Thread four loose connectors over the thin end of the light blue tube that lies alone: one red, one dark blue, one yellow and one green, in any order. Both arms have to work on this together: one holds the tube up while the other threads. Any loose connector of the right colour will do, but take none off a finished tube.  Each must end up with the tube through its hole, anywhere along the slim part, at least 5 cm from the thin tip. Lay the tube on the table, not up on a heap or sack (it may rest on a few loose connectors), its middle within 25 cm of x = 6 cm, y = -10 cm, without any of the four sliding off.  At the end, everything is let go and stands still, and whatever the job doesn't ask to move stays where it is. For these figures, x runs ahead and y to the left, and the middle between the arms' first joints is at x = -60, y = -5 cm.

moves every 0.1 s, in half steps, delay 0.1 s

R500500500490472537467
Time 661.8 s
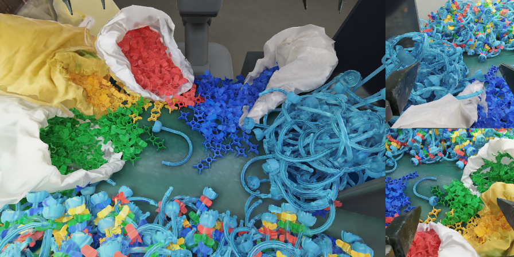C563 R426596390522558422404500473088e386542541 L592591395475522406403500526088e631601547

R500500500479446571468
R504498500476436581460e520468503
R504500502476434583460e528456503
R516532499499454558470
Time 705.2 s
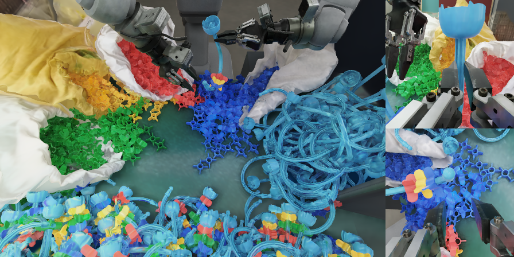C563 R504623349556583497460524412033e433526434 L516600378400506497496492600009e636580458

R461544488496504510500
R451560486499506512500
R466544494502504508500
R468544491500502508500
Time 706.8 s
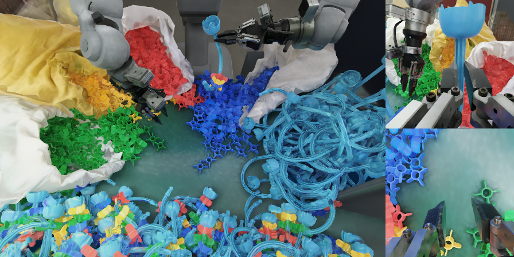C563 R477662339533594489447509416033e434539425 L516600378400506497496492600009e636580458

R461550484499504512500
R455560486499504512500
R468544491500504508500
R472534491500502508500
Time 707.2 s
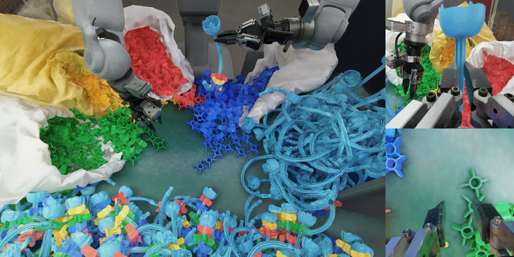C563 R471670337527595487444505417033e435543423 L516600378400506497496492600009e636580458

R473530489498502508500
R476532491498502506500
R478526495500502506500
R482520495
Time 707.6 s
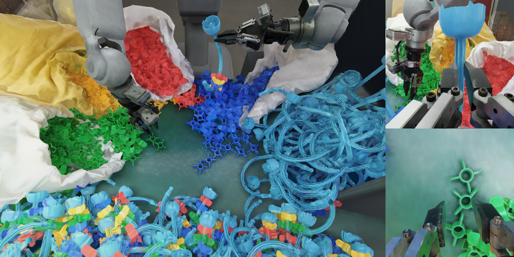C563 R466676335523596487443502418033e436547421 L516600378400506497496492600009e636580458

R484516493500502504500
R486514495
R486512497498502504500
R486512497
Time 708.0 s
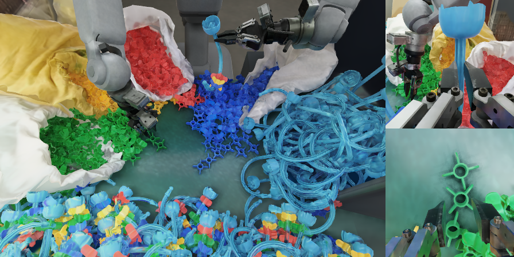C563 R464679334521597486442500418033e436550420 L516600378400506497496492600009e636580458

R488514499
R490510498500502502500
R492504498
R494500498
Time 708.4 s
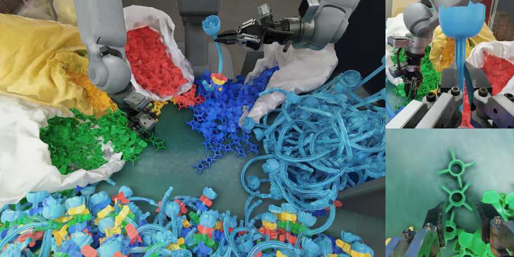C563 R463681333520597485442500419033e436550420 L516600378400506497496492600009e636580458

R494500500
R496500500
R496500500
R496500498
hold
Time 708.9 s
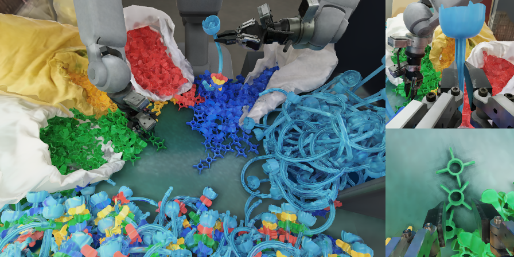C563 R463681333520597485441500419033e436551420 L516600378400506497496492600009e636580458

hold
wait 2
R506512502502498502500
R514522501504498502500
R514530499
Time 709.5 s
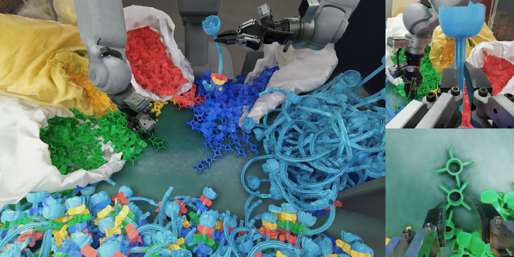C563 R463682333519597486442500419033e437551420 L516600378400506497496492600009e636580458

R510528496
R508524496
R508518496
R506512496
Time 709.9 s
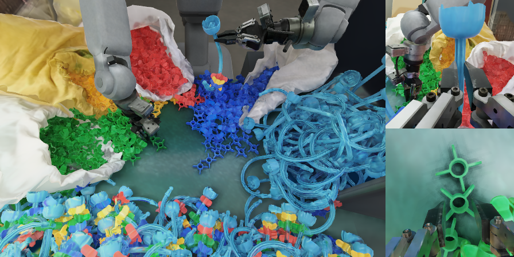C563 R464688333518598488442501419033e439556418 L516600378400506497496492600009e636580458

R506506496
R506502498498498500467
R506500498498498500467e490504500
R506498500500500500476e490504500
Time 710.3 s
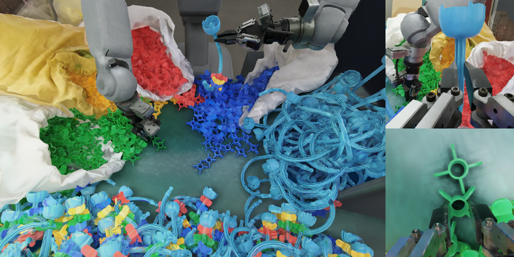C563 R464689333518598487443500418021e439557417 L516600378400506497496492600009e636580458

R506498500500502498479
R504500498500500498479
R500500498500498500479
R500454500
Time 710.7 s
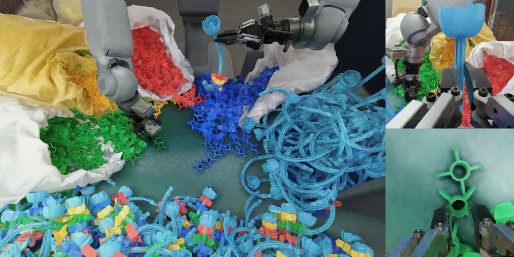C563 R465689333519597487443500418021e438555418 L516600378400506497496492600009e636580458

R504408502500500498490
R518378503500498492490
R529382511499496488490
R541392522501492486490
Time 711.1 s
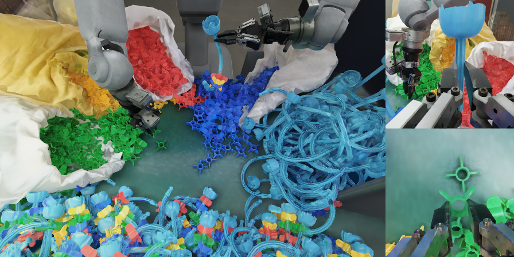C563 R469670335523597489444504417021e436546422 L516600378400506497496492600009e636580458

R547392526501492484490
R549390524501492484490
R549390526503492482490
R549390524503492482490
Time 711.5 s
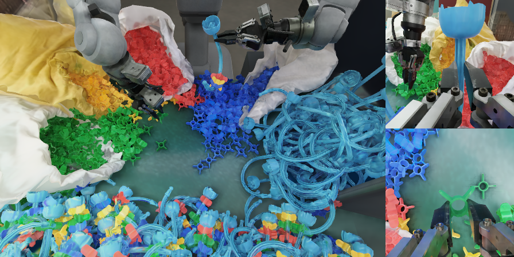C563 R479650341535594493450513414021e434535428 L516600378400506497496492600009e636580458

R545392524501492484490e501452532
R547392524501492484490e505454532
R545394526501492486490
R547396522501494484490
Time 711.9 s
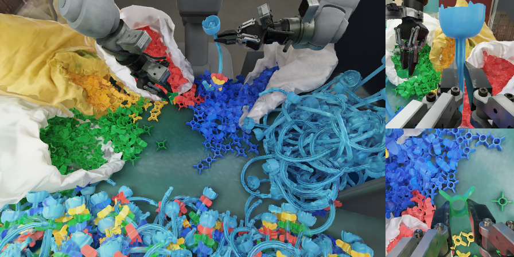C563 R489630347546589498456520412021e434527433 L516600378400506497496492600009e636580458

R553394520501492484490
R566408497501494488490
R581420476500498494490
R557458479
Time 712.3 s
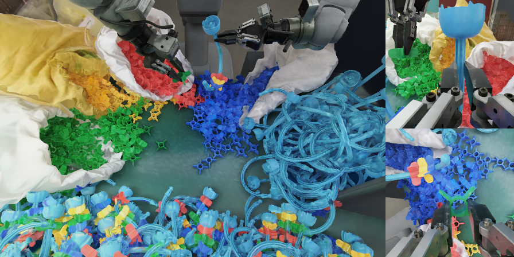C563 R501611348553585501461525412021e436524436 L516600378400506497496492600009e636580458

R522488491
hold
hold
hold
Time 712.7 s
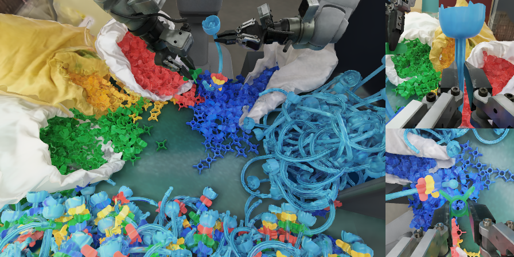C563 R504610347553585501461525411021e441525434 L516600378400506497496492600009e636580458

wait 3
R524500493502498500490
R544502488504498500490
R542506488
R524512495
R510516500
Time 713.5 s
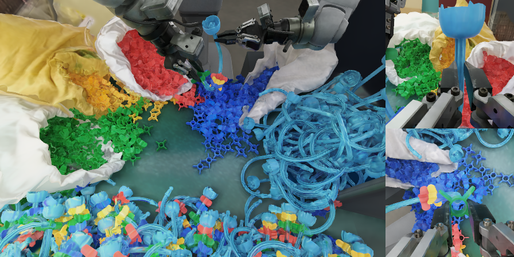C563 R510611345553585503462527411021e445527431 L516600378400506497496492600009e636580458

R510520504
R510524506
R508516506
R508514506
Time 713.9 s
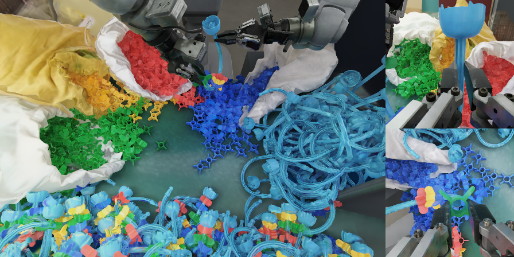C563 R512614346553585503462527412021e445528431 L516600378400506497496492600009e636580458

R508512504
R506514504
R506516504
R506516504
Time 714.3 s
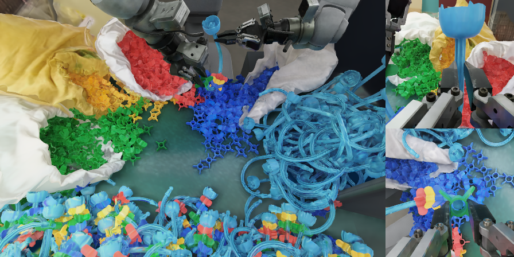C563 R513616346553585503462526411021e445528430 L516600378400506497496492600009e636580458

R506514504
R504508502
R504504500e496508494
hold
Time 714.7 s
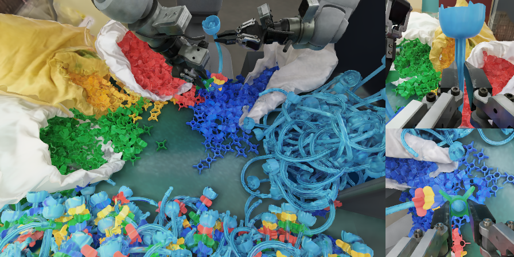C563 R513619347553585503462527411021e444529430 L516600378400506497496492600009e636580458

hold
hold
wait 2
R498500502502500500514
R496500502502500500513
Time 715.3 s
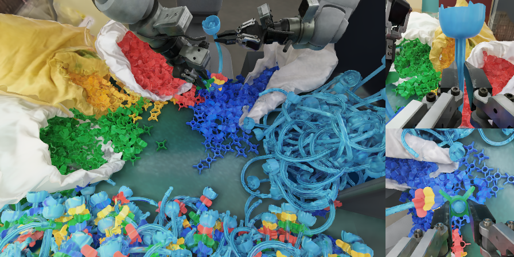C563 R514618347553585503462527411022e443529430 L516600378400506497496492600009e636580458

R466504510500500500511
R439508517
R423506520
R426492505
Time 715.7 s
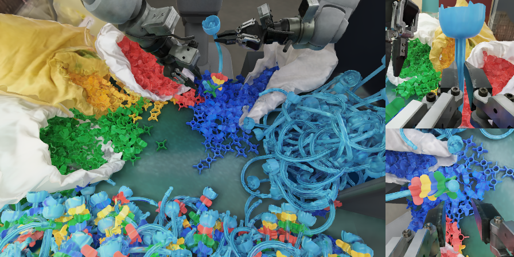C563 R504620349553585503462527411033e438528432 L516600378400506497496492600009e636580458

R430478493
R429470481
R453480484
R453482482 L490518490494502492492
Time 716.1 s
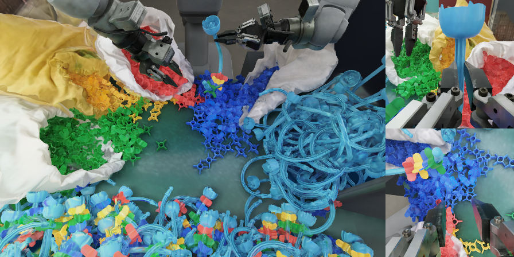C563 R492616347553585503462527412033e433528433 L516600378400506497496492600009e635580457

R445478484 L479536481489506484492
R429474477 L475542473487506481492
R453484484 L487526479491502486492
R480496491 L485532477489504484492
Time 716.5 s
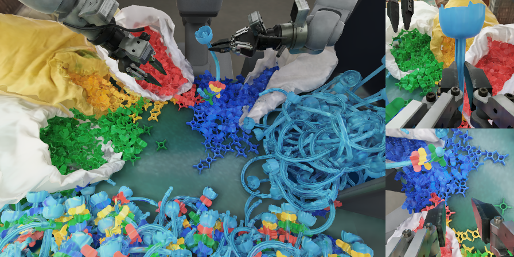C563 R482612344553585503462527412033e432529432 L512607375401516500499499600009e632579451

L477550469485506479492
L475540475489506482492
L479540471489504480492
L476550465485506477492
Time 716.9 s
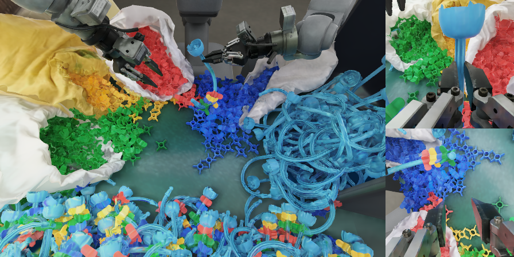C563 R481612344553584503462527412033e431530432 L507616370405530502504508600009e626577445

L477538475487504483492
L481540473487504481492
L476552467485506477492
L475540473489506482492
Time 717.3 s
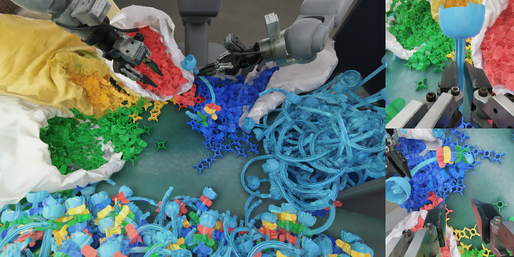C563 R481612344553585503462527412033e431530432 L501625364410544502511517598009e620575438

L481540471489504480492
L478552465485504477492
L475538475487506483492
L479542475487506481492
